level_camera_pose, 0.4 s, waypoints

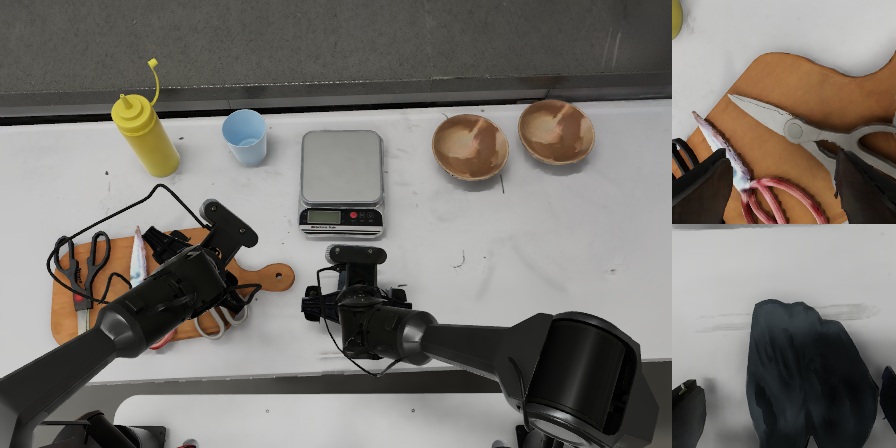R 17 846 228, -5 92 39, 100 6 -1, 99. L -213 749 252, -24 89 39, 72 43 -54, 58. Camera 863, -1 92 39, 100 1 0
R504711307495592539600506499099 L447687313476589539572543446058

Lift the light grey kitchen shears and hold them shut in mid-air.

R508711308500592540600500499099 L445687313475589539592509538060
